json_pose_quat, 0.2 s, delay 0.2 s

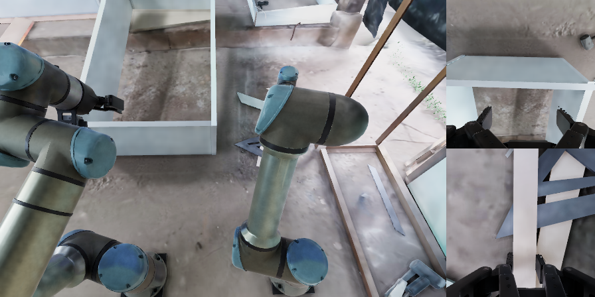R 643 -300 15, -1 -2 -100, 8 100 -2, 33. L 377 306 428, 50 0 -86, 0 100 0, 88. Camera -105 -18 936, 56 -2 -83, -3 -100 0
{"right": {"position": [0.643, -0.300, 0.015], "rotation": [0.003, -0.039, -0.999, 0.009], "gripper": 0.033}, "left": {"position": [0.377, 0.306, 0.428], "rotation": [0.261, 0.000, 0.965, -0.003], "gripper": 0.088}}

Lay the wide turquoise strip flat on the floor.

{"right": {"position": [0.639, -0.297, 0.040], "gripper": 0.000}}
